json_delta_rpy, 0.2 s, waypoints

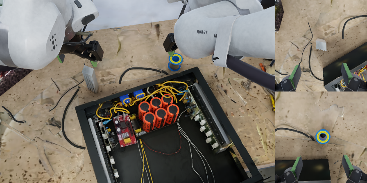R 674 -207 137, 19 5 -98, 18 -98 -2, 87. L 642 110 201, 18 -8 -98, -36 -93 1, 87. Camera 204 30 771, 48 -9 -87, -19 -98 0

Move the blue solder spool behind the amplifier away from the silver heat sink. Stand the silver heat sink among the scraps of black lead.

{"right": {"position": {"x": 10.5, "y": 0.5, "z": -7.9}, "rotation": {"roll": -0.8, "pitch": -0.9, "yaw": -0.4}}, "left": {"position": {"x": 8.9, "y": -2.3, "z": -7.9}, "rotation": {"roll": 0.7, "pitch": -1.0, "yaw": 0.5}, "grip": 1.00}}
